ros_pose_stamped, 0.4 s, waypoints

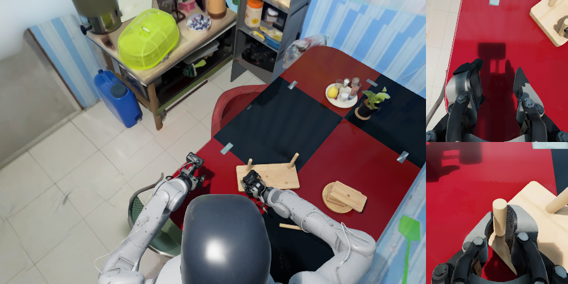R 487 -132 58, 55 68 -48, 77 -63 -1, 14. L 472 74 175, 62 -39 -68, -54 -84 -1, 36. Camera 21 13 1300, 48 0 -88, 2 -100 1
right_pose: {position: {x: 0.4870, y: -0.1321, z: 0.0577}, orientation: {x: -0.779, y: -0.366, z: -0.459, w: 0.223}}
right_gripper: {position: 0.0143}
left_pose: {position: {x: 0.4724, y: 0.0740, z: 0.1751}, orientation: {x: 0.879, y: -0.258, z: 0.385, w: 0.110}}
left_gripper: {position: 0.0359}

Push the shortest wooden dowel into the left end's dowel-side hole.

right_pose: {position: {x: 0.4850, y: -0.1318, z: 0.0504}, orientation: {x: -0.772, y: -0.360, z: -0.469, w: 0.232}}
right_gripper: {position: 0.0000}
left_pose: {position: {x: 0.4726, y: 0.0739, z: 0.1753}, orientation: {x: 0.879, y: -0.258, z: 0.386, w: 0.110}}
